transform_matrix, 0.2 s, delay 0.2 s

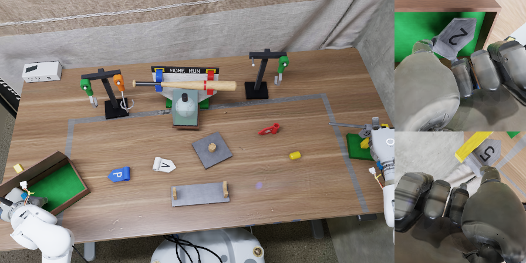R 492 -551 182, 56 -50 -67, -69 17 -71, 38, tips -52 -136 240, -48 -183 240, -21 -138 141, 0 -139 138, 20 -145 131. L 446 553 62, 11 -2 -99, 27 96 1, 43, tips -55 135 236, -54 191 237, -21 140 139, 0 142 135, 20 148 127. Camera 115 69 1030, 47 -6 -88, -13 -99 0
right matrix: -0.466 -0.687 0.558 0.492 -0.850 0.174 -0.497 -0.551 0.244 -0.706 -0.665 0.182; gripper: 0.038; thumb: -0.052 -0.136 0.240; index: -0.048 -0.183 0.240; middle: -0.021 -0.138 0.141; ring: 0.000 -0.139 0.138; little: 0.020 -0.145 0.131
left matrix: -0.957 0.268 0.111 0.446 0.268 0.963 -0.020 0.553 -0.113 0.011 -0.994 0.062; gripper: 0.043; thumb: -0.055 0.135 0.236; index: -0.054 0.191 0.237; middle: -0.021 0.140 0.139; ring: 0.000 0.142 0.135; little: 0.020 0.148 0.127

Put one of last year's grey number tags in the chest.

right matrix: -0.465 -0.689 0.556 0.492 -0.851 0.174 -0.496 -0.550 0.245 -0.703 -0.667 0.180; gripper: 0.042
left matrix: -0.958 0.262 0.113 0.459 0.261 0.965 -0.025 0.560 -0.116 0.006 -0.993 0.027; gripper: 0.000; index: -0.054 0.190 0.237
